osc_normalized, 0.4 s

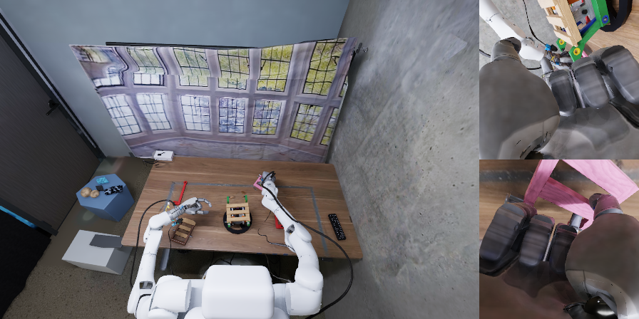R 761 -146 58, 14 21 -97, -83 56 0, 18, tips -50 -155 230, -48 -181 231, -23 -147 130, -4 -151 127, 16 -156 123. L 448 178 222, -30 -91 -27, 92 -21 -32, 37, tips -70 143 224, -69 189 224, -30 149 127, -9 149 125, 11 154 120. Camera -87 5 1293, 65 0 -76, 2 -100 1

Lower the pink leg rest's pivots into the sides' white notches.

[-0.004, -0.002, -0.003, 0.000, 0.000, 0.000, 1.00, 0.000, 0.000, 0.000, 0.000, 0.000, 0.000, 0.000, 0.000, 0.000, 0.000, 0.000, 0.000, 0.000, 0.000, 0.000, 0.000, 0.000, 0.000, 0.000, 0.000, 0.000, 0.17, 0.000, 0.000, 0.000, 0.000, 0.000, 0.000, 0.000, 0.000, 0.000, 0.000, 0.000, 0.000, 0.000, 0.000, 0.000]
